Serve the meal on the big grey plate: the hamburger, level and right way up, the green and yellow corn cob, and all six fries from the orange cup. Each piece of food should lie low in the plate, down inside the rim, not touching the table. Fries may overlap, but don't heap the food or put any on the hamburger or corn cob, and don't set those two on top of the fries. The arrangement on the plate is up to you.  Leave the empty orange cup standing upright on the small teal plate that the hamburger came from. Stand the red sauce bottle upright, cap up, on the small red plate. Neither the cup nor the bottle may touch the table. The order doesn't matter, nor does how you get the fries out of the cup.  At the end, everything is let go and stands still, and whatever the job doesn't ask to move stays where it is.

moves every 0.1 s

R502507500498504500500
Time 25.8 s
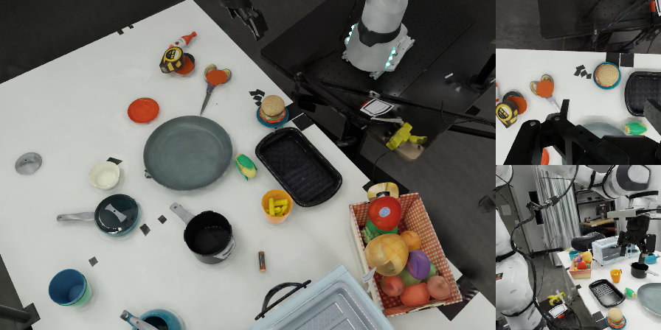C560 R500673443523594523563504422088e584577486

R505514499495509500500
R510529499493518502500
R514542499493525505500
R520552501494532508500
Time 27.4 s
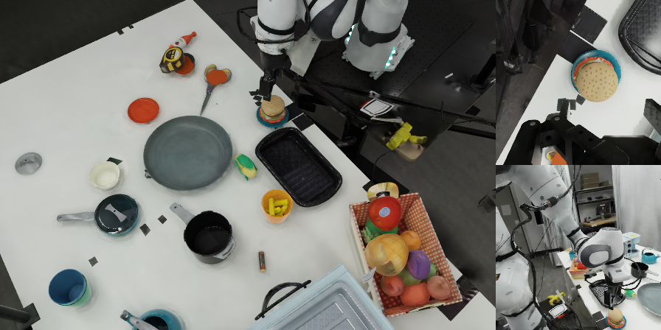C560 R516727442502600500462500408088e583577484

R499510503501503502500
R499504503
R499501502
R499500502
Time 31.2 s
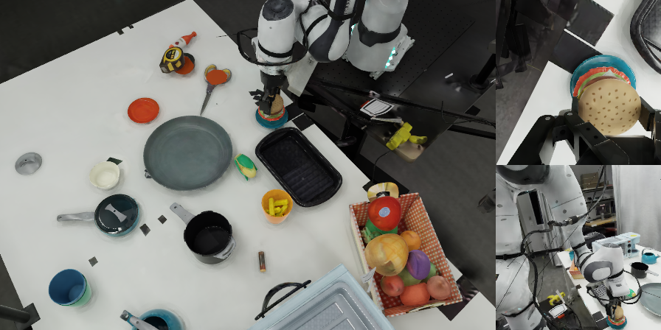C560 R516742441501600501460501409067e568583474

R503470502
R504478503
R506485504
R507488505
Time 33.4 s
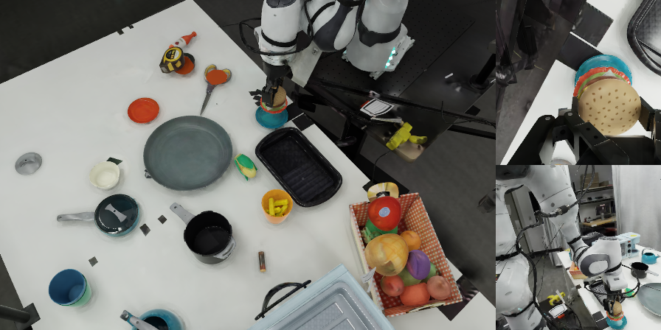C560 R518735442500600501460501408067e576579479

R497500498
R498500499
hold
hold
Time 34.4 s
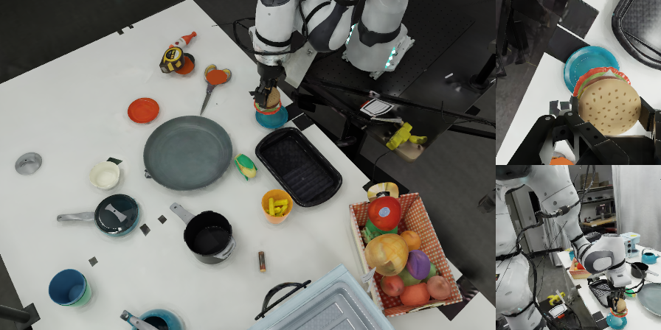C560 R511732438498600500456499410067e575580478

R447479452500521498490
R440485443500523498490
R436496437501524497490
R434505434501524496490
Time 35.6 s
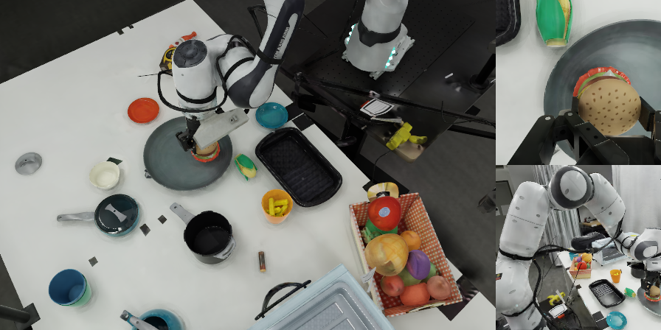C560 R469741404500600501422501438067e547602455

R501515492499504499490
R501510492499504499490
R502507492498504499490
R502506493498504500490
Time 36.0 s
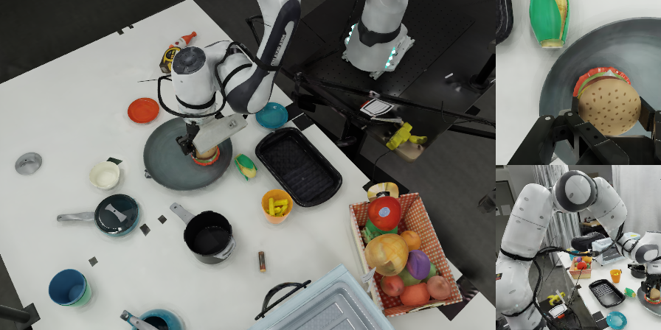C560 R469744404500600502421501438067e545605454

R503504493498503500490
R503503493499503500490
R503501494499503499490
R503500494499503499490
R503500494499503499490
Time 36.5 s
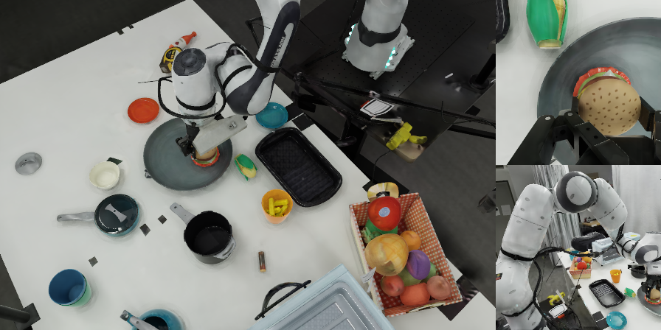C560 R469745404500600501421501438067e545605453

R504500494499503499490
R504500495499503499490
R503500497
hold
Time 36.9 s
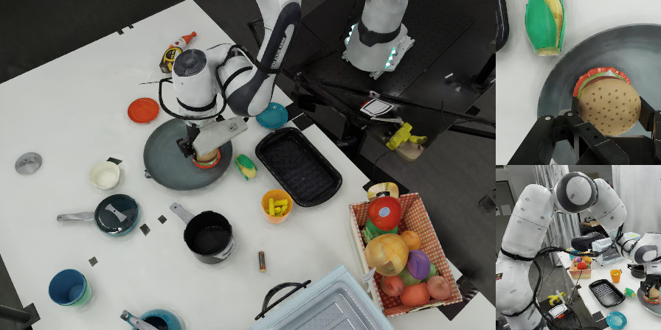C560 R470745402500600500420500440067e545605453

hold
hold
hold
hold
R500500500500500500519
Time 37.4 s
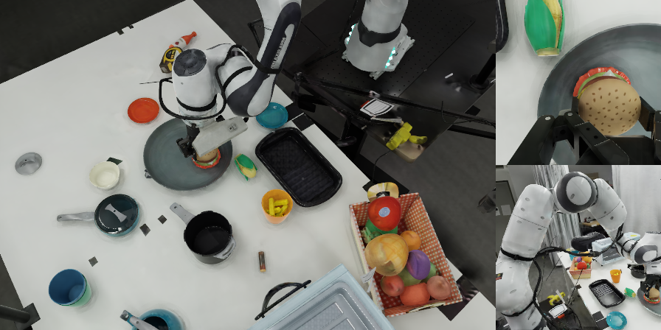C560 R470745402500600500419500441067e545605453

R500500500500500500519
R500500500500500500519
R500500500500500500512
hold
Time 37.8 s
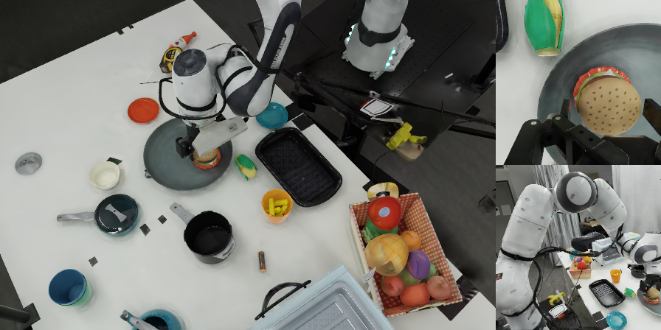C560 R470745402500600500419500441087e545605453

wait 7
R501489500
R501478500
R502463500
R505450501499501499500
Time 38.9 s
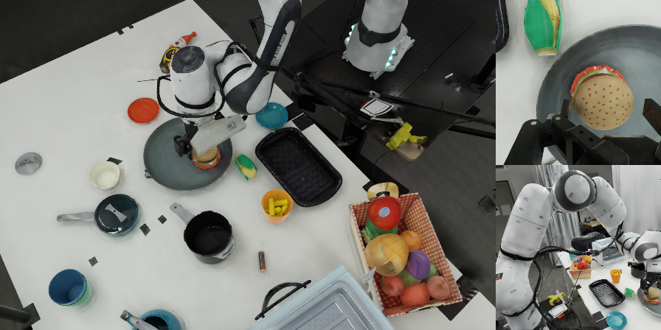C560 R469741401500600500419500441087e546604454

R513455498495503496500
R521465496490505492500
R535482492483507488500
R545496489477509484500
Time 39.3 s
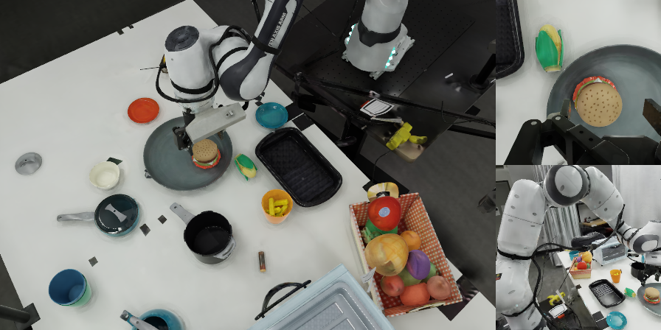C560 R473732397508599488415500448087e549599458

R550502488473510484500
R549503488470511485500
R546502488470512488500
R545501490471512490500
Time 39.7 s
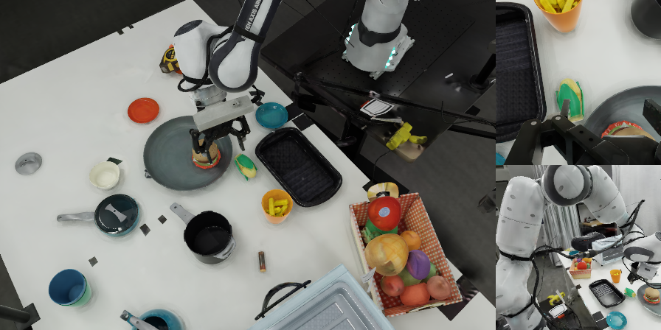C560 R487734389522587455408503460087e546598464

R543501491472512492500
R542501491473512493500
R542504490472512494500
R543506489471512494500
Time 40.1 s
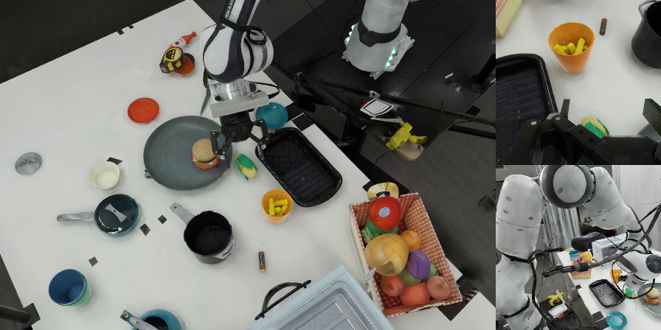C560 R500734383521566428404502473087e542599471

R543507487471512495500
R541507486470512496500
R535507484474510497500
R530508482478508498500
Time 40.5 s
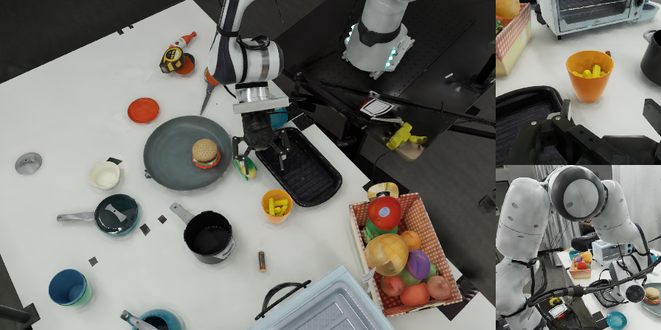C560 R511737377514541410401502485087e535605475

R521507483485505500500
R515505483491503501500
R508502489496502501500
R502498494
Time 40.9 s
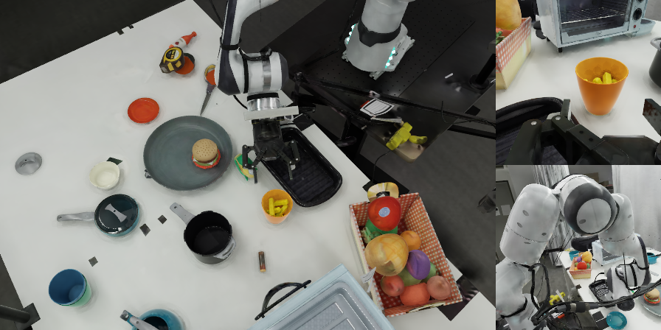C560 R516739372511531406401502489087e529611476

R500497498
R500498501
R502499502
R503499502
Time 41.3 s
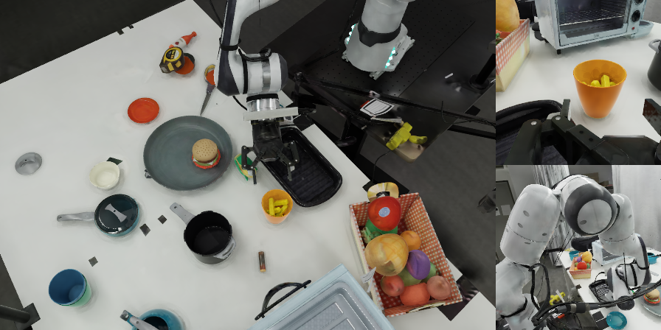C560 R515739371511531405401501489087e529611476

R503499503
R503500503
R502500504
R502501504
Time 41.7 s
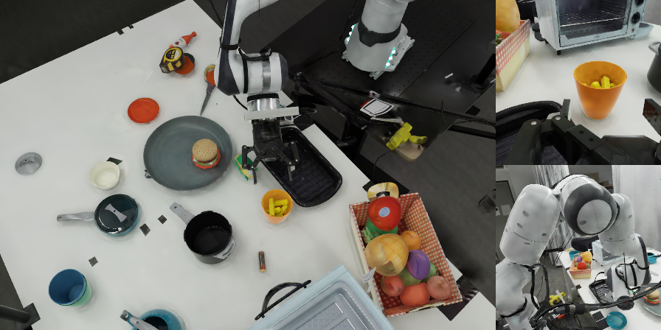C560 R516738372510530405401500489087e529611476

R502501503
R502501502
hold
hold
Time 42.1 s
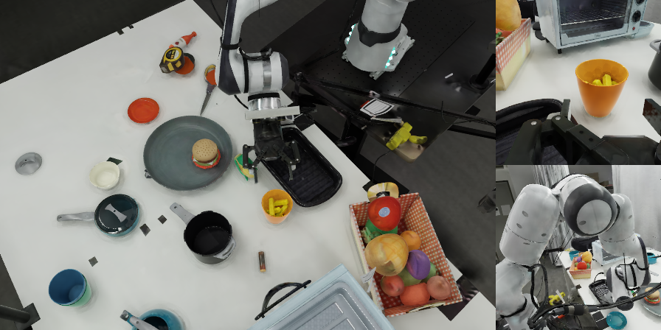C560 R516739372510531405401501489087e529611477

hold
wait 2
R500502490
R501505480
R503509467
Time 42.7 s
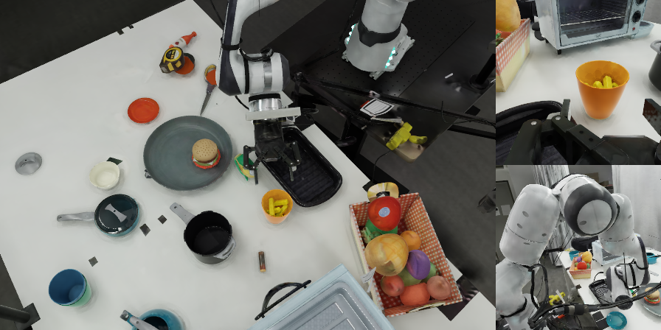C560 R517738370510531405401501490087e529611476

R503514457
R503517458
R501518463
R498516473
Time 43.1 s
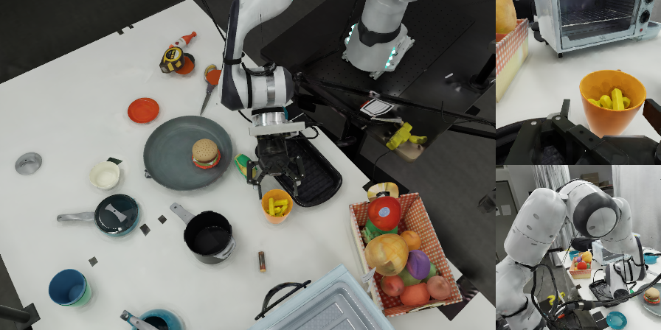C560 R519740360511532406401501489086e528614470

R496514480
R495512485
R495511487
R496510489
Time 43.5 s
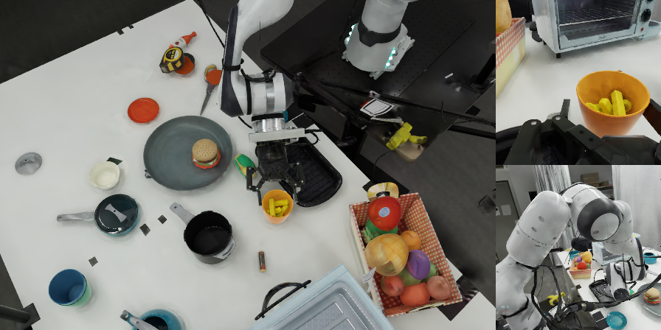C560 R519742357511531406401501489086e527617469

R497509491
R497508492
R497507493
R497507494500500500460
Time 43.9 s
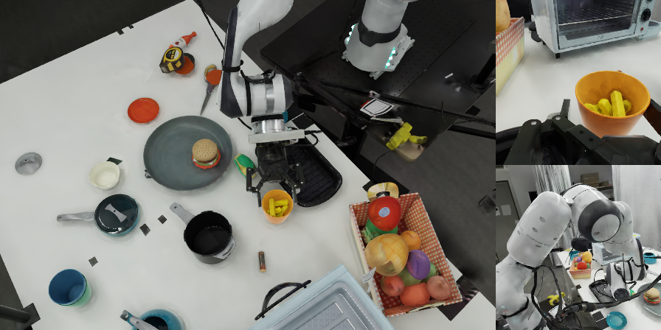C560 R518742357511531406401501489085e527617468

R498507494500500500460
R498507495500500500460
R499506496500500500460
R499506499500500500460
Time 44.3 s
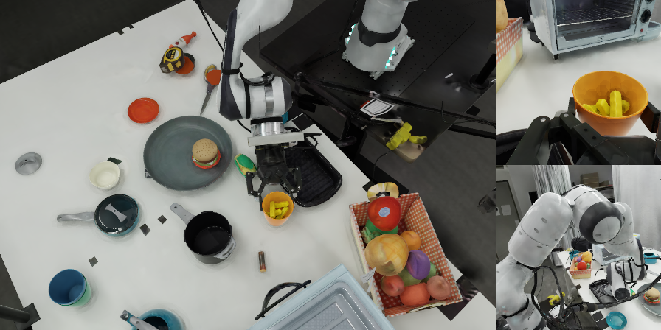C560 R518742355511531405401500489074e527618468

R500506501500500500460
R500497502
R500489502
R500478502
R500467503
R501464503
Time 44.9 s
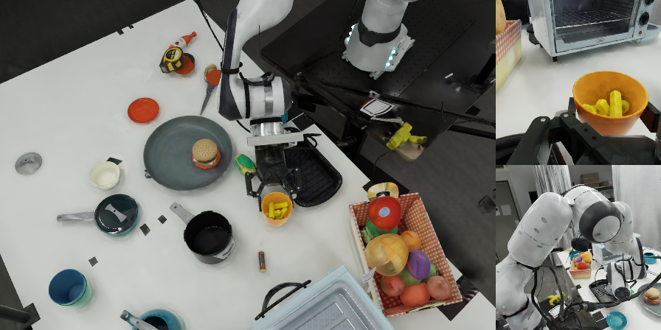C560 R517740354510530405401500489074e527618467

R502462504
R504469507
R506477509
R506482510
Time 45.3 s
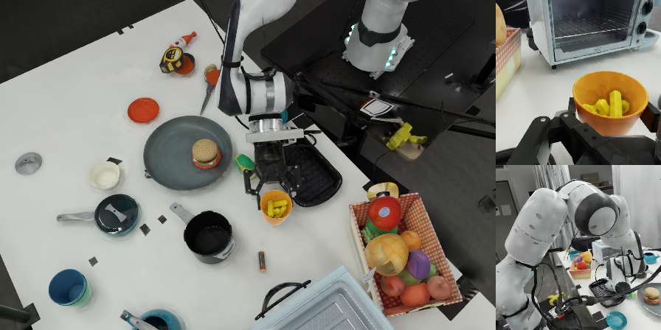C560 R516735353510530405401498489074e530614468

R506485510
R505486509
R505486509
R504486508
